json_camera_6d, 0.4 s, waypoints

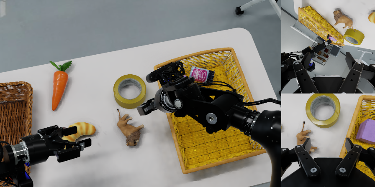R 39 25 1083, -29 7 95, 85 -43 29, 76. L -157 115 956, 81 -19 56, -59 -34 73, 80. Camera 1107, 0 -43 -90
{"right": {"position": [0.039, 0.025, 1.083], "rotation": [-0.433, -0.899, -0.064, 0.853, -0.432, 0.293], "gripper": 0.076}, "left": {"position": [-0.157, 0.115, 0.956], "rotation": [-0.049, 0.921, 0.386, -0.590, -0.338, 0.733], "gripper": 0.080}}

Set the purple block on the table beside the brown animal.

{"right": {"position": [0.133, -0.030, 1.136], "rotation": [-0.186, -0.978, -0.099, 0.963, -0.201, 0.180], "gripper": 0.078}, "left": {"position": [-0.158, 0.115, 0.956], "rotation": [-0.047, 0.921, 0.386, -0.590, -0.337, 0.733], "gripper": 0.080}}
